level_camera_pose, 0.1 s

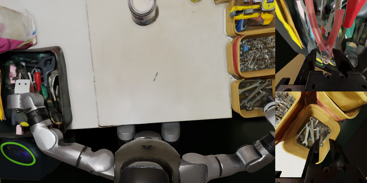R 467 750 -112, 44 89 12, 63 -21 -75, 24. L -502 753 -122, -41 90 -18, 91 41 -1, 40. Camera 874, -6 99 -9, 100 6 0
R617688222544589512563479425024 L375688220459590482591541499040

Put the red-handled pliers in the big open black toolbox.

R617688222544589512563479425025 L375691220460590484592540500000
